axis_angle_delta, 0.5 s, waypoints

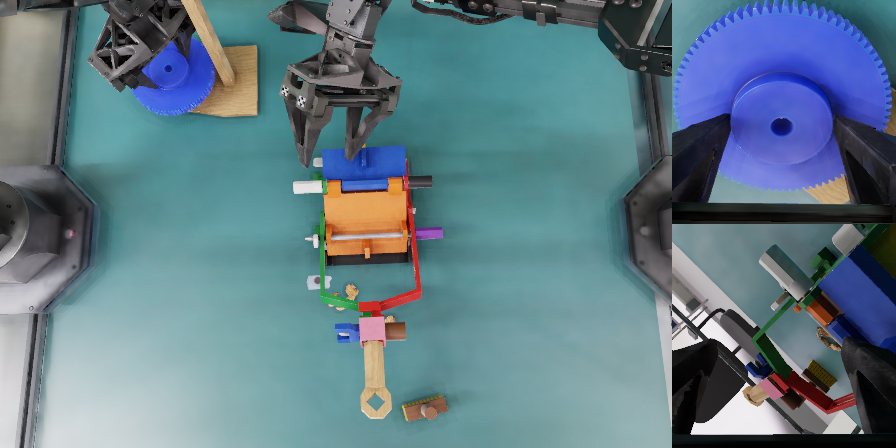R 88 34 117, -71 30 -63, 29 -70 -66, 70. L 240 264 60, 2 1 -100, 73 -68 0, 55. Camera -156 -7 792, 22 4 -97, 0 -100 -5

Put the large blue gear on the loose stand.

right position: 0.0 0.0 0.1; rotation: -0.75 0.06 0.66 0.3; gripper: 7.0
left position: 0.2 0.0 -1.6; rotation: -0.09 0.13 0.99 0.3; gripper: 1.4
